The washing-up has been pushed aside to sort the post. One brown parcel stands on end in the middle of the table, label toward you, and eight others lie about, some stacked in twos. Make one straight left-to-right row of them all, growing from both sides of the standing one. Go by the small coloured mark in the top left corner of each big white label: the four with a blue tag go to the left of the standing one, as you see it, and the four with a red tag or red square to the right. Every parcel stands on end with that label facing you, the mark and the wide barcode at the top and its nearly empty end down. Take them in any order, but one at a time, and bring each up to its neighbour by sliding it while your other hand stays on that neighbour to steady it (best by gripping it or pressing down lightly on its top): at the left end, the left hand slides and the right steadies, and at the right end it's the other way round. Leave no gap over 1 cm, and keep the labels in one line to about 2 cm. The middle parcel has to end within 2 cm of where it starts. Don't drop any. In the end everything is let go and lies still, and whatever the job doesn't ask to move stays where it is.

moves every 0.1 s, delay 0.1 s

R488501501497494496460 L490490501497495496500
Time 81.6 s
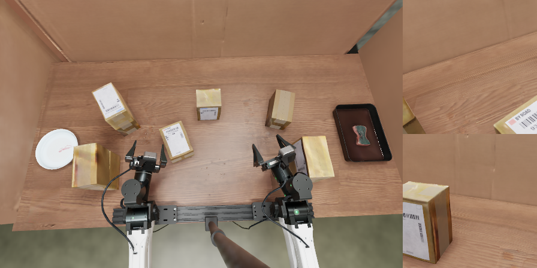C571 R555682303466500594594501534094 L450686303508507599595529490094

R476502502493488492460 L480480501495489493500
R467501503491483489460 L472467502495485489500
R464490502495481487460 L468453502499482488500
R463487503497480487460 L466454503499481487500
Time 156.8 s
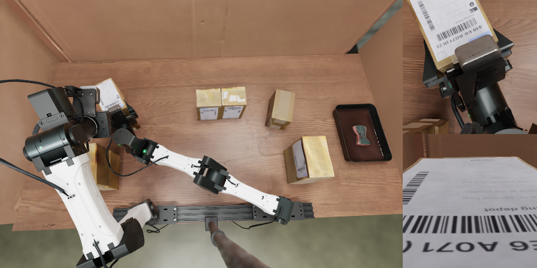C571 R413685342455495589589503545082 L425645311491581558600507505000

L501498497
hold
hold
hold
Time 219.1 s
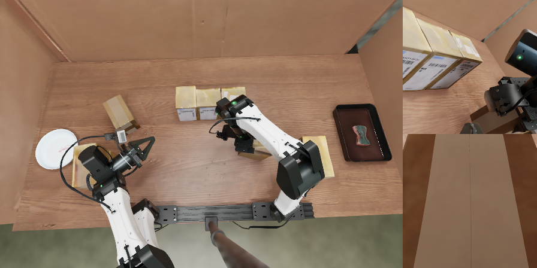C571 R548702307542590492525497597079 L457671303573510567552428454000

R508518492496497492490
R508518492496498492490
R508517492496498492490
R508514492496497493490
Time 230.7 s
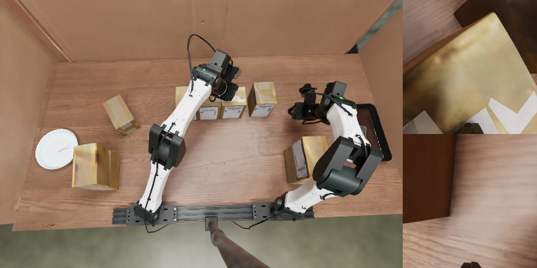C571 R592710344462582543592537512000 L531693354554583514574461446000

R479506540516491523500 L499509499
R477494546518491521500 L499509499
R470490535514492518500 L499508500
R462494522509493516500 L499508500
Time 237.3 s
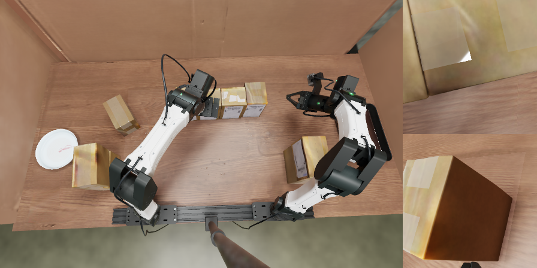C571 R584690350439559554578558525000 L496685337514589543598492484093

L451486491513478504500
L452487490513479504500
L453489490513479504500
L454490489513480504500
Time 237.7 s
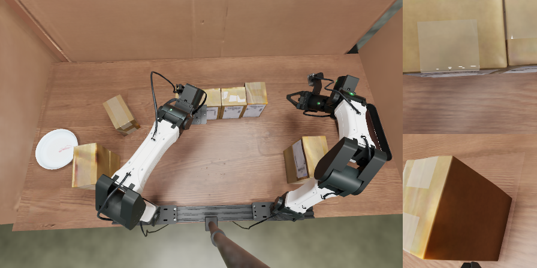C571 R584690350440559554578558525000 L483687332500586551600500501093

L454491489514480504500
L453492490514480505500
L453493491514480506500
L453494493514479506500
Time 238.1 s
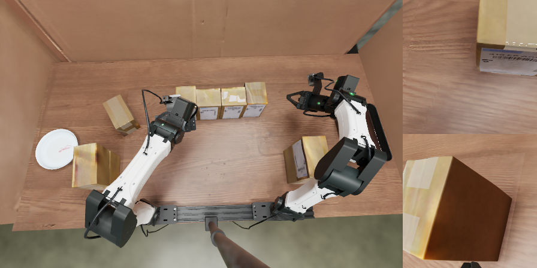C571 R584690350440559554578558525000 L470691327485581556598506517093

L452495494515479507500
L451495495516478507500
L451495495517478508500
L450494495517477508500
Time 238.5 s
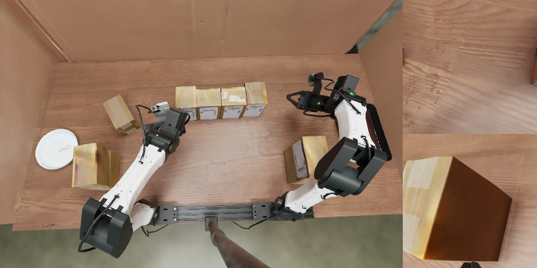C571 R584690350440559554578558525000 L457695325468574560593512535093

L450494494517477509500
L450493494518477509500
L451493494517478509500
L454492494515480508500
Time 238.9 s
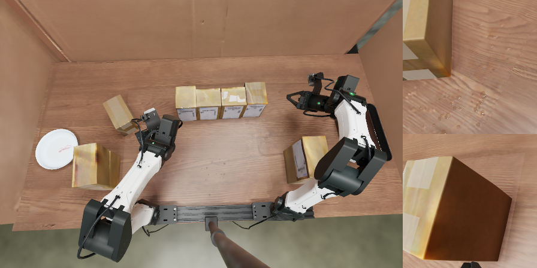C571 R584690350440559554578558525000 L444699323450562560583515553093

L464490495513484506500
L470491497511488505500
L475492500509491504500
L477494500507492503500
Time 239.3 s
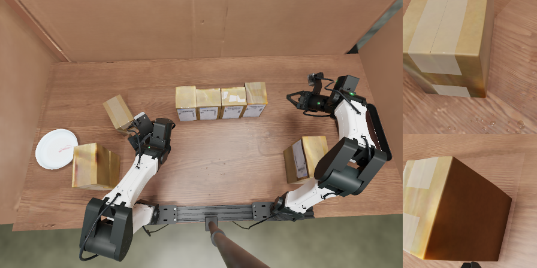C571 R584690350440559554578558525000 L435700323440554559575513564093

L481495501505494503500
L484496501503496503500
L486496502503497502500
L487496503503498502500
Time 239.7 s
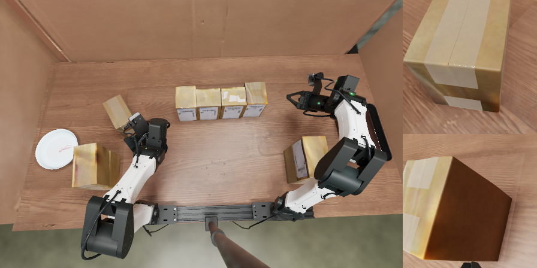C571 R584690350440559554578558525000 L431701323437552558573513567093

L488497504503498501500
L489499504
L492498504
L496497503
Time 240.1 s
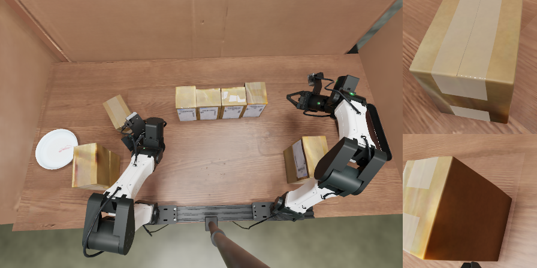C571 R584690350440559554578558525000 L428702324436551557572514568093

L497495502
L498494502
L498494502503499499500
L497494502503499499500
L498494502503499499500
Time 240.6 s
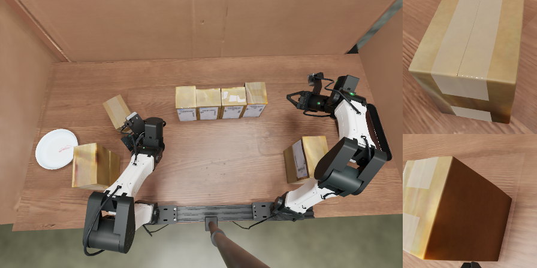C571 R584690350440559554578558525000 L428702324436551557572514568093

L499494502
L500494502
L500494501
L500495501
L500495501
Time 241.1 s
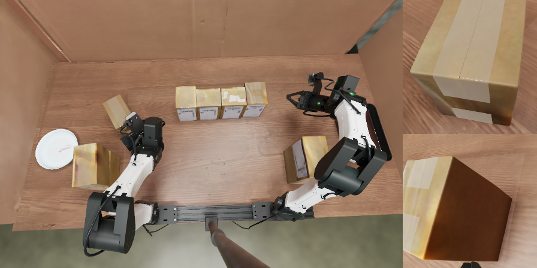C571 R584690350440559554578558525000 L427702324436551557572513569093

L500497501
L500498501
L500498501
L500498501
L500498501
L500498501
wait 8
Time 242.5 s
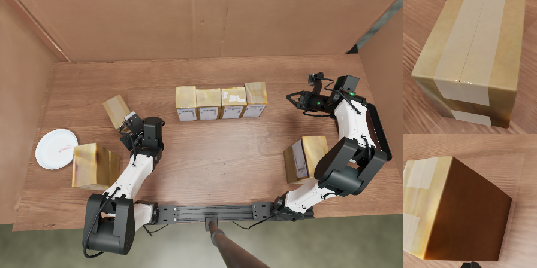C571 R584690350440559554578558525000 L427701325436550558571512569093

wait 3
L498503500
L497506501
L496508501
L496513500497501501500
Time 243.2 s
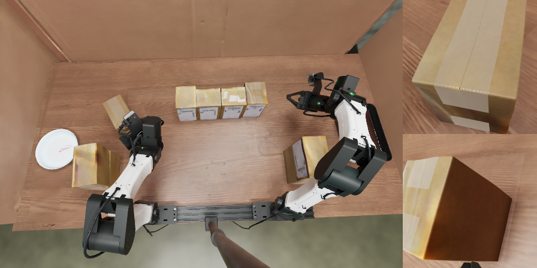C571 R584690350440559554578558525000 L426700326435549559571509570093

L496518498495502501500
L497522497494502502500
L497524496493502502500
L496527494492502502500
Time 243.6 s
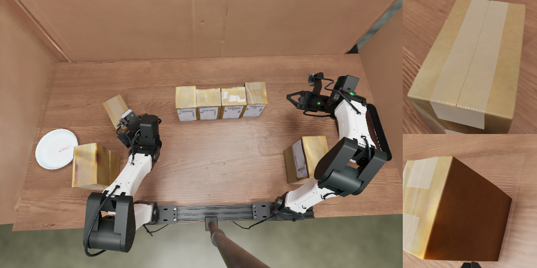C571 R584690350440559554578558525000 L425699328435547560570506571093

L495528494492502502500
L496528494492502502500
L497528493491503502500
L496528493491503502500
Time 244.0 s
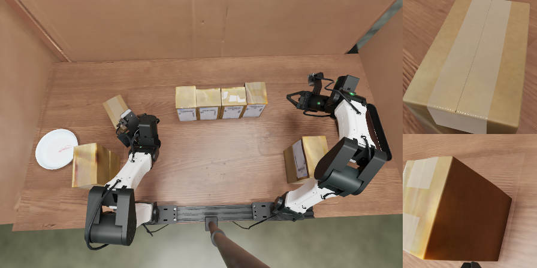C571 R584690350440559554578558525000 L423702329435546560570506571093

L496528493492503502500
L498526492492502502500
L499525493491502502500
L498524495492502501500
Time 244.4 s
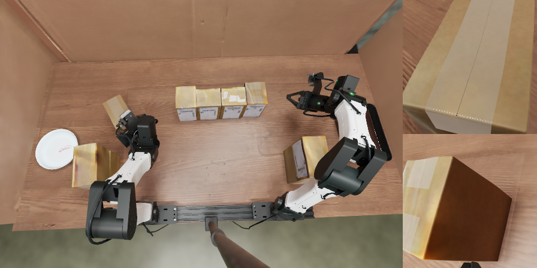C571 R584690350440559554578558525000 L422704330435546560570507571093

L496523497493502501500
L497521498493502501500
L496521497493503501500
L495519498493503501500
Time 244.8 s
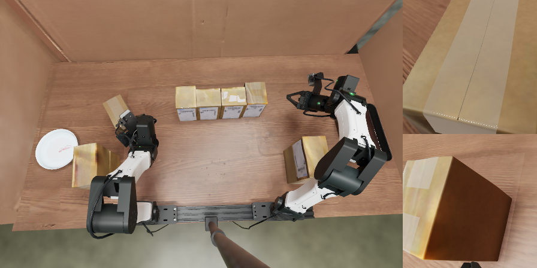C571 R584690350440559554578558525000 L420706331435547560570508571093

L495519498493503501500
L495520498493503501500
L495519498494503501500
L495518498494502501500
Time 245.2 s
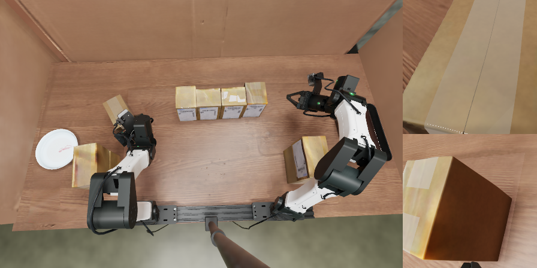C571 R584690350440559554578558525000 L417707332435547560570508571093

L497518497494503501500
L498519499494503501500
L499519500494502501500
L499521501493502501500
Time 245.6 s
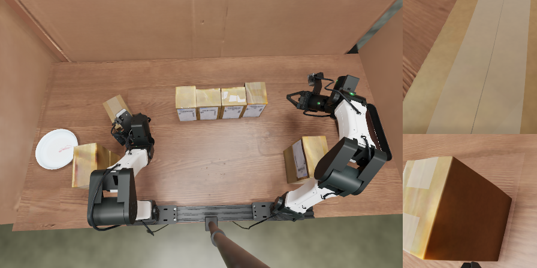C571 R584690350440559554578558525000 L416709333435547560570508571093

L499516501494502501500
L500511501495502501500
L500509500496502501500
L501509499496502501500
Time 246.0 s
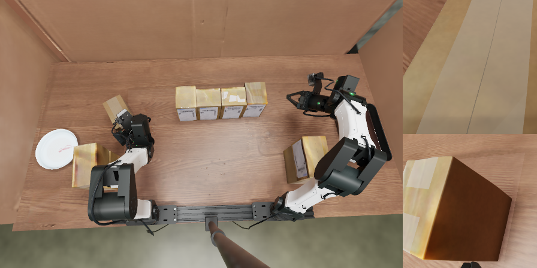C571 R584690350440559554578558525000 L416710333435548559571509570093

L501510499496502501500
L501510499496502501500
L501509499497501501500
L501506499
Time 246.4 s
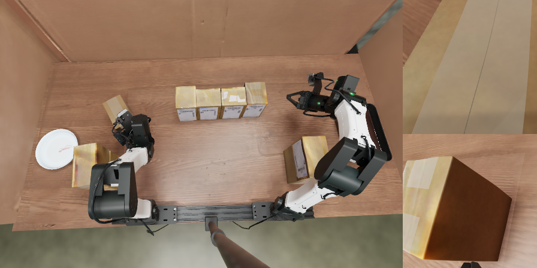C571 R584690350440559554578558525000 L416712333435549559571511569093

L501504498
L501502498
L501502498
L500502498
L501502498
L500502498
L501502498
L500502498
L500502498
L500502498
L500502498
hold
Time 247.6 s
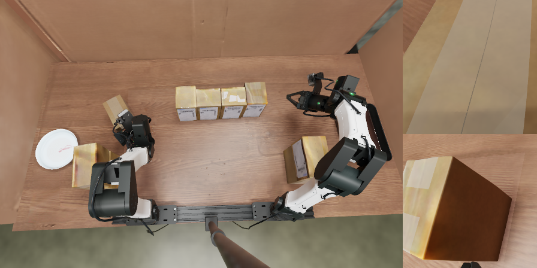C571 R584690350440559554578558525000 L416713333435549559571512569093

hold
hold
R491493492501501500500 L498498505501506497500
R482485485503502501500 L495496511503512495500
R472480477504502502500 L493494516504518493500
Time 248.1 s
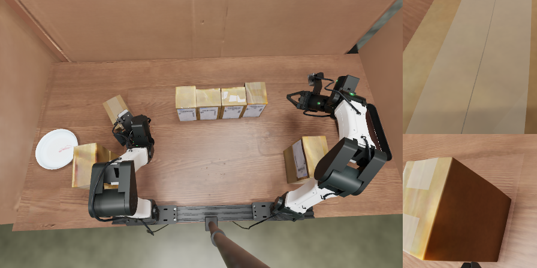C571 R584688349441558556579557524000 L415713334438549561574510567093

R466478475503502503500 L494492518504521492500
R460484475501501503500 L496497521503517494500
R458491475500501504500 L497501525503513496500
R459496475499501505500 L499500522503508498500
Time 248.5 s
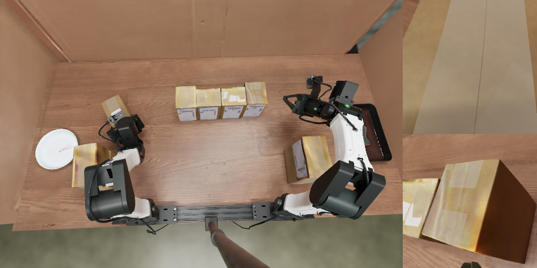C571 R574680343442553562579555527000 L411714337450552569582503557093

R459499476499502505500 L499496517502505499500
R459501476499502505500 L499488514504503500500
R458504476498502506500 L498486513504502500500
R459507477498501507500 L497487512504502500474
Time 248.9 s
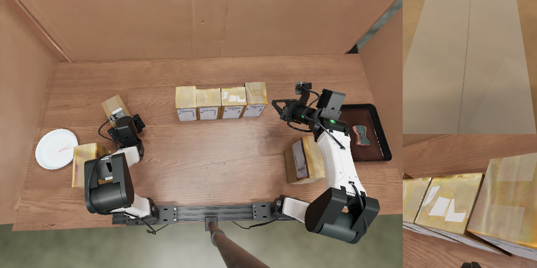C571 R561676336440547565577556531000 L412716339452553570584504554093

R460511478498501507500 L497487512504502500474
R461515477498501508500 L499483508503502500486
R462517477498501508500 L500479503502501500489
R463520477498501509500 L500473501503500500489
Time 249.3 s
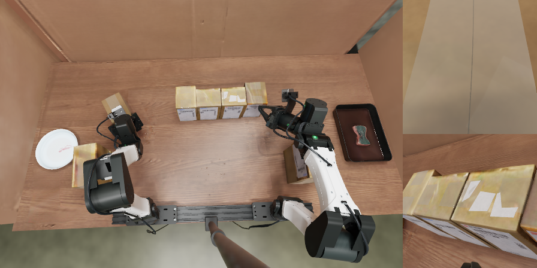C571 R548677331436539566572559536000 L412715340455554571585503552080

R464523477499500509500 L499465503505500501489
R467526475499500511500 L500454505503500498490
R469528474499499512500 L503447504500500495490
R472529471499498513500 L508441501499500490490
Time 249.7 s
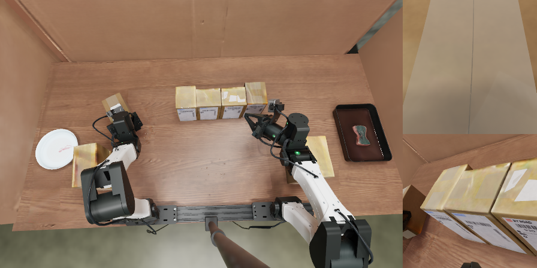C571 R536680325430525567564562545000 L413710338458562566586505551080

R474530469498497513500 L512441499499499486490
R481530469497497512500 L516449494497499483490
R486531471495496511500 L519455492496498481490
R493526480493498507500 L521462491496497480490
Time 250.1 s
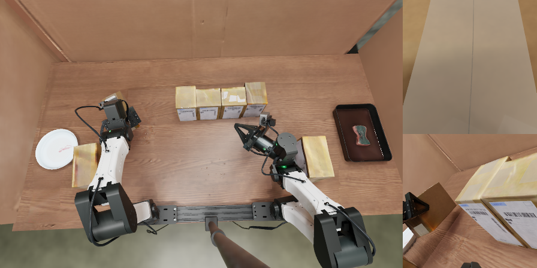C571 R528683316423507564552566555000 L418698334469578555587499550080

R496522487491499503500 L522465493496496479490
R497514492494499501500 L522469495496496479490
R498511493496500500500 L522474498495495478490
R498511493497499500500 L522482498492494478490
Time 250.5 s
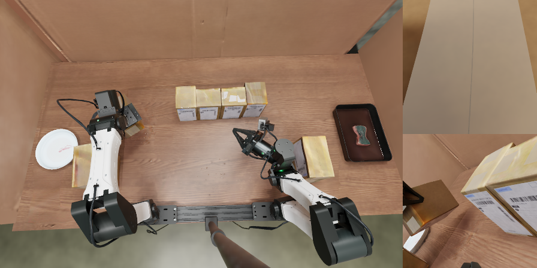C571 R528686315423508563550570552000 L425689330485589544584488553080

R498511493497499500500 L522486497490493477490
R498509495 L521486498490493479490
R498506497 L518485500492493482490
R500502499 L516487501494494485490
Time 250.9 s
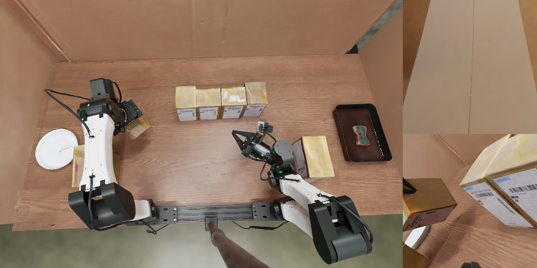C571 R527688313422510562549571550000 L431685327503596528578480559080

L511491502497495490490
L509493500497496492490
L508493498495497492490
L509493498494498492490
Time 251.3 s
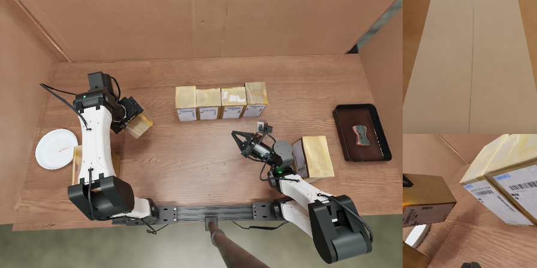C571 R527689313422510562549571550000 L434683327511597522575478563080

L508493499494498492490
L508493499494498493490
L507494499496498494490
L505496500498497496490
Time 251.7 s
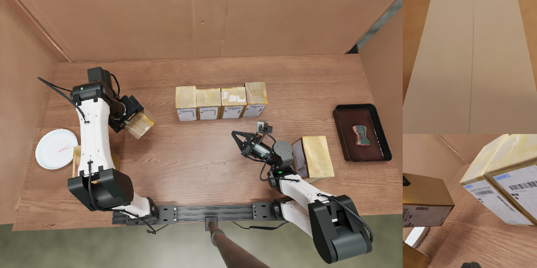C571 R527689313422510562549571550000 L436682326517597515574478564080

L504497500499497497490
L503497500500498498490
L502498499
L502498499
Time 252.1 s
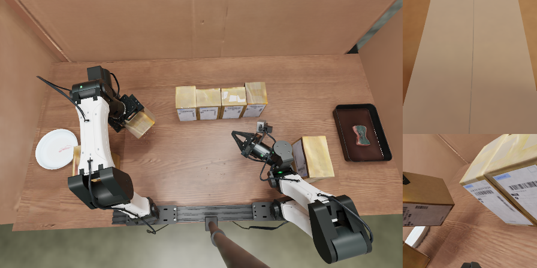C571 R527689313422510562549571550000 L436681326518597515573477564080

L502498499
L502498499
hold
hold
hold
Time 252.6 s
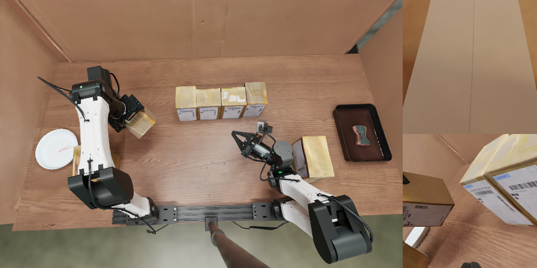C571 R527689313422510562549571550000 L437681326519597515572476565080

hold
hold
L513503496497496497490
L527506492493493494490
L537510488490489492490
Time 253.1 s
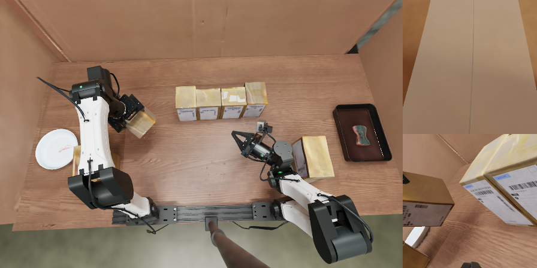C571 R527689313422510562549571550000 L438681326520597514569476569080

L545513486488488491490
L545515482486487490490
L544513481486486491490
L543513479487486491490
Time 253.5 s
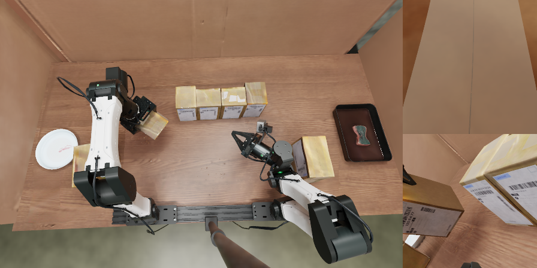C571 R527689313422510562549571550000 L452685324527596506559479578080

L543512477487487492490
L543510477488487492490
L543507479489487493490
L544508482488486492490
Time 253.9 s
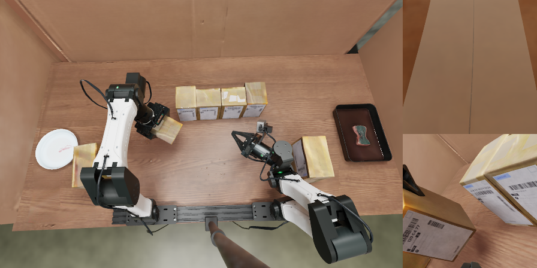C571 R527689313422510562549571550000 L465688318534594497548486587080

L544509485488486492490
L543512490487485492490
L543515494485484492490
L539521498484485492490
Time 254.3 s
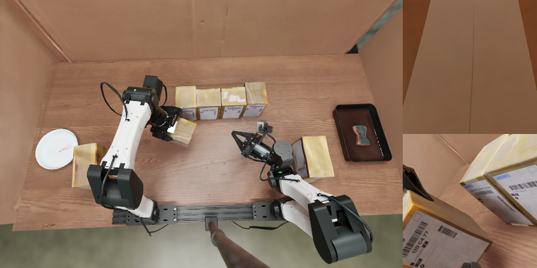C571 R527689313422510562549571550000 L478689317542591495535489593080

L533527499484487493490
L524525496486490495490
L516524492489493497490
L511525491491496498490
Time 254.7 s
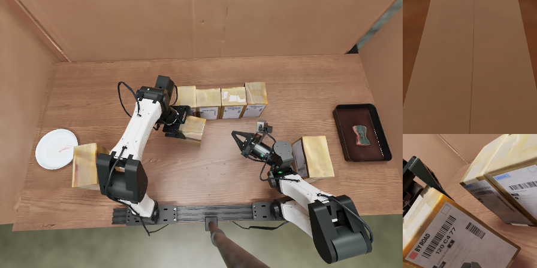C571 R527689313422510562549571550000 L486695320548587492524496597080

L509526491492498499490
L507525490493499500490
L506522490494500500490
L504520489495501500490
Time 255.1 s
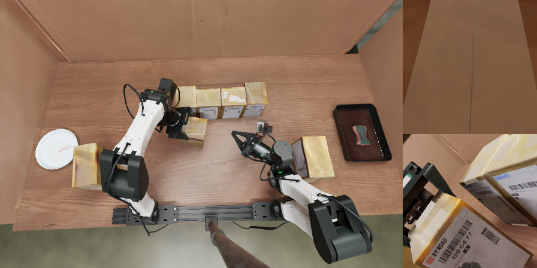C571 R527689313422510562549571550000 L487699320549587491521498598080

L504519489495501500490
L504519489495501500490
L504520490495501500490
L504519489495501500490
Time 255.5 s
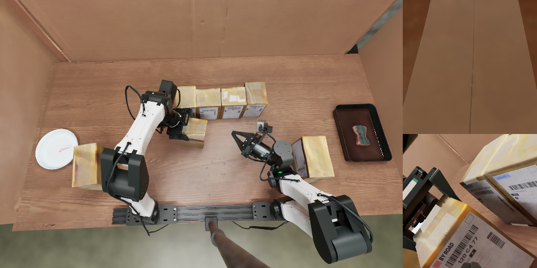C571 R527689313422510562549571550000 L487701320549587491520498598080

L504517489495502500490
L504514489495502500490
L504512490495502500490
L504512490496502500490
